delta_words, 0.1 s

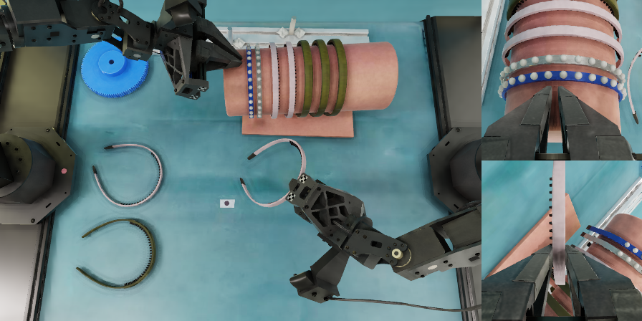R 83 554 101, -50 68 53, -66 -70 27, 8. L -20 479 301, 84 53 5, 5 1 -100, 0. Camera 690, -2 96 26, 100 2 0

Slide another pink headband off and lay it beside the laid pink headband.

R left 45 down 2 near 4 tipaway 1 cw 2 tipleft 8 close 8 L left 3 down 12 near 1 tipnear 1 tipleft 1
